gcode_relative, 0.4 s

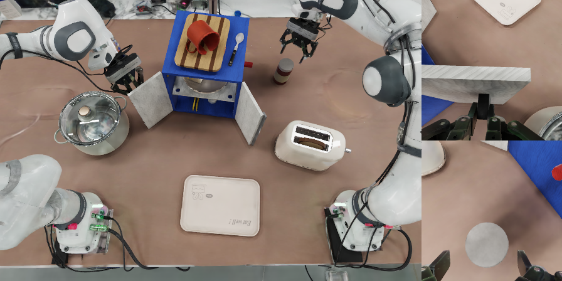R 624 -325 138, -35 25 -90, 60 80 -1, 85. L 402 295 214, -33 -33 -88, -70 72 -1, 14. Camera -89 23 1036, 35 0 -94, -1 -100 0

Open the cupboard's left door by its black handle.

T2 G91 G1 X8.2 Y3.3 Z0.0 A0.1 B-0.3 C-5.0 S0.2
